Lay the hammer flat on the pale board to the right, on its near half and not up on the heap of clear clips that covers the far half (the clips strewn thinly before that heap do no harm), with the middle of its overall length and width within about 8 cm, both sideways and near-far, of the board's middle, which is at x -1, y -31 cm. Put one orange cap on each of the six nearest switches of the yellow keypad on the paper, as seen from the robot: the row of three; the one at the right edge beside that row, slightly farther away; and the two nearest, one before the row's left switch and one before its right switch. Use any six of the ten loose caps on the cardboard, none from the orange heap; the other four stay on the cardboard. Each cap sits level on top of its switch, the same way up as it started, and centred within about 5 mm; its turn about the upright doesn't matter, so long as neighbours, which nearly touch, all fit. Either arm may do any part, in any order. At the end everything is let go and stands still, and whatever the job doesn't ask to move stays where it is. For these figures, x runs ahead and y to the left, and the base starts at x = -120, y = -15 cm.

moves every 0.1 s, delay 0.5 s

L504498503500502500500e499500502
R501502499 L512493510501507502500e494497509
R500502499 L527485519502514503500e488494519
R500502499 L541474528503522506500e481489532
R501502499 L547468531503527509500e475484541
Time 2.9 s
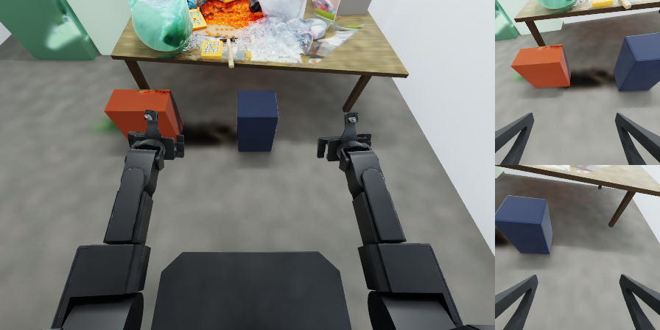C561 R575630348508554584599486500099e583605231 L436629347489554583599514504099e434605229

L552471525502532512500e471478546
L552477517501535516500e469472548
L546483507499536519500e467466549
L535490498497536522500e466459549
L520499489495535525500e466454546
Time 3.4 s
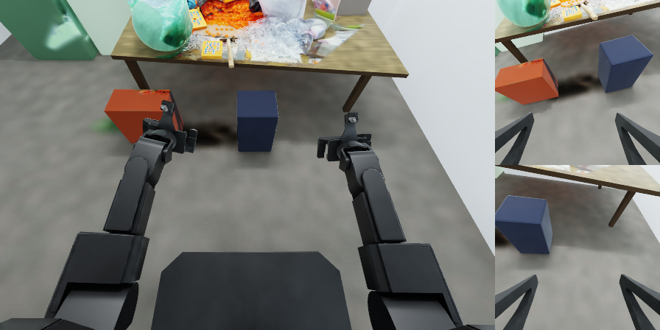C561 R575630348508554584599486500099e583605231 L451622353508552585596518480099e429602237

L500507482493533527500e467449541
L481513478491531529500e468446536
L462515475490527530500e470445530
L446512476489523529500e472445523
L435510475488519528500e474447516
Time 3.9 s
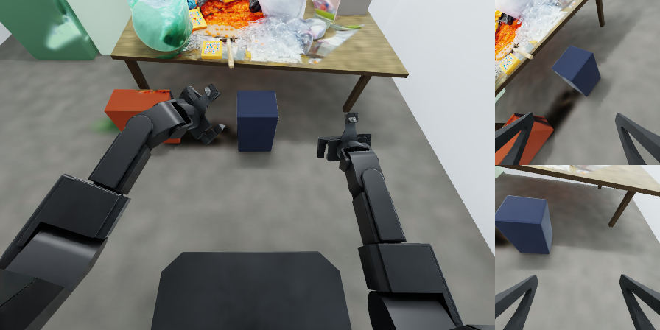C561 R575630348508554584599486500099e583605231 L479613355545561565555539426099e415587259

L429505477488515526500e477451511
L429500478488512523500e481456507
L434496480489508520500e484462503
L443493484491505516500e487469501
L456493489493503512500e491477500
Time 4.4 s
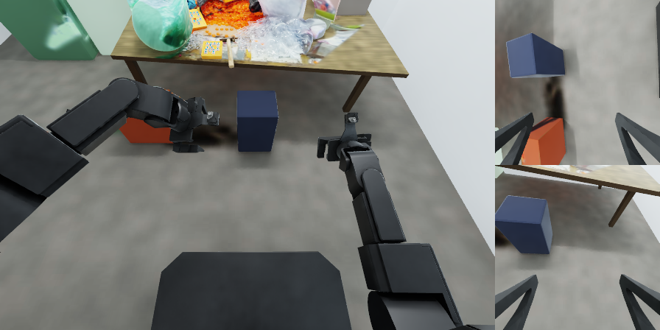C561 R575630348508554584599486500099e583605231 L468618339535590526488532406099e400562274

L472495495496501508500e494486500
L486498501499500504500e497493500
L493499502
L493498503
L493498504
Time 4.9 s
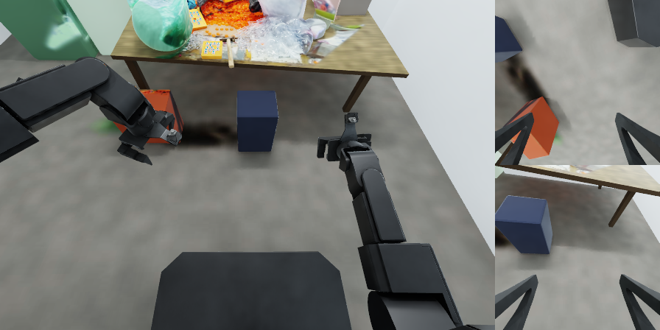C561 R575630348508554584599486500099e583605231 L440618326506600502462504408099e392544277

L493498504
L494499503
L495499501
L497500500
hold
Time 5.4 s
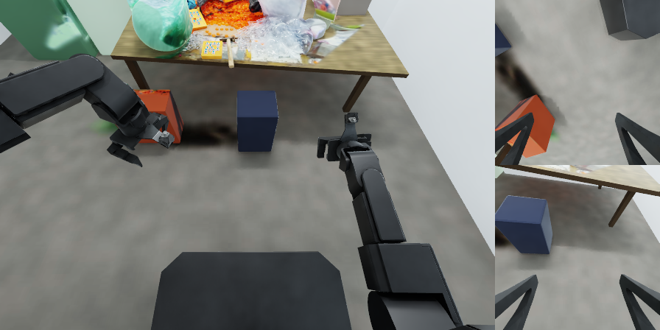C561 R575630348508554584599486500099e583605231 L436618325502600499460500408099e391541278

hold
B503503496
B507507493
B510510491
B513513490
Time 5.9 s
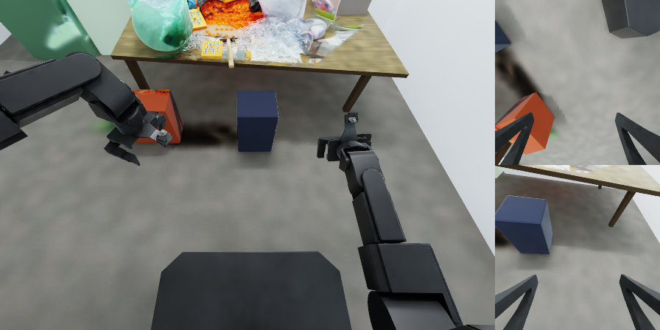C561 R575630348508554584599486500099e582605231 L435617326501600499461500408099e391541278

B514515489
B514515489
B514515489
B515515489
B515515489
B515515489
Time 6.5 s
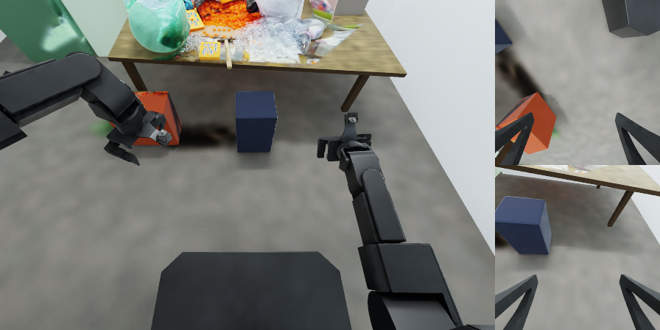C561 R575630349508554584599486500099e582605231 L434617326501600499461500408099e391541278

B514516489
B514516489
B514516489
B514515489
B514515489
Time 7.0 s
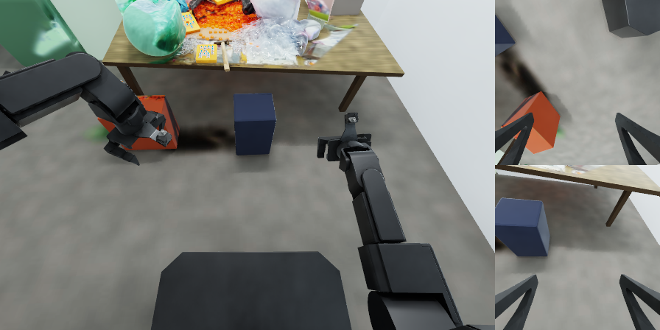C561 R572634348509554583599486499099e578609231 L431621328501600499460500408099e387545280

B514515489
B514515489
B515515490
B515515490
B515515489
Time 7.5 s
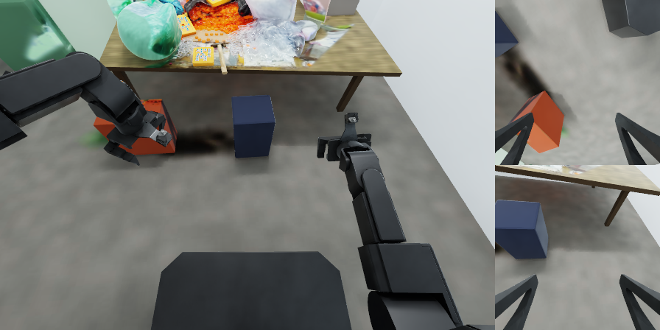C560 R575630349509554583599486499099e581606231 L435618328501600499460500408099e391541280

B514516489
B514516489
B514516489
B514515489
B514515489
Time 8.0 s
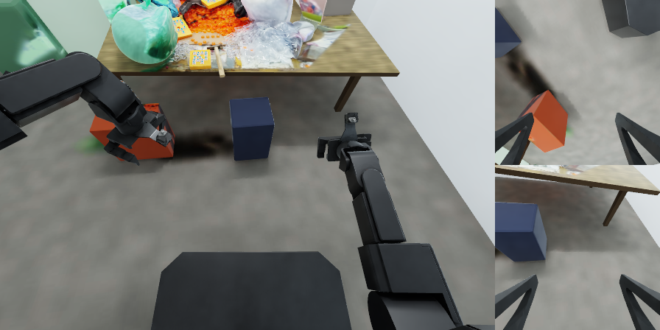C561 R573629350509554583599486499099e579605233 L432617329501600499460500408099e388540281

B514515489
B514515489
B514515489
B514515489
B515515489
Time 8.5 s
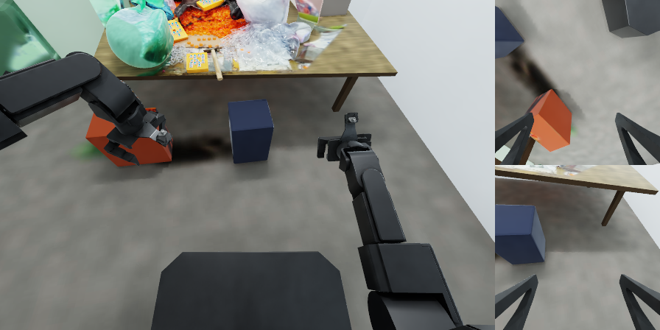C560 R574624350509554583599486499099e581599233 L434612329501600499460500408099e390535281

B515515489
B515516490
B514516490
B514516489
B514516489
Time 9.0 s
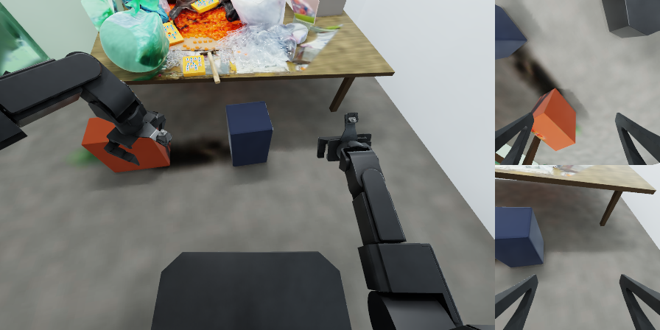C560 R572628352508554584599486500099e579604235 L431616330501600499461500408099e388539282

B514515489
B514515489
B514515489
B514515489
B514515489
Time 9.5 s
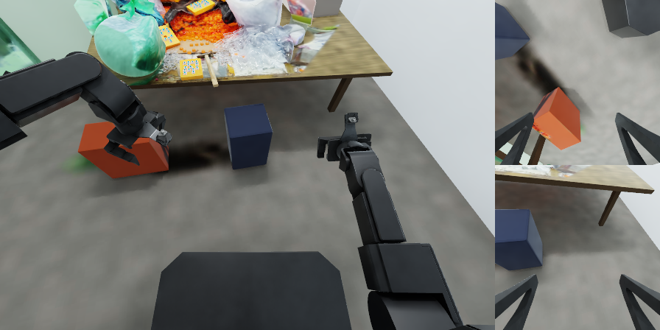C561 R575629350508554584599486500099e583604233 L435616327501600499461500408099e392540278

B514515489
B514515489
B514516489
B514516489
B514516489
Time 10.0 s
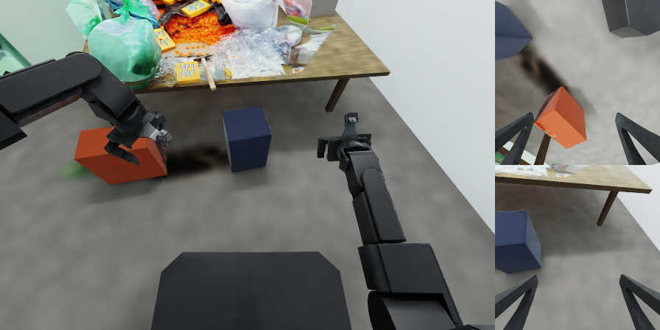C561 R576630350509554583599486499099e582605233 L435617329501600499460500408099e391541281

B514516489
B514515489
B514515489
B514515489
B514515489
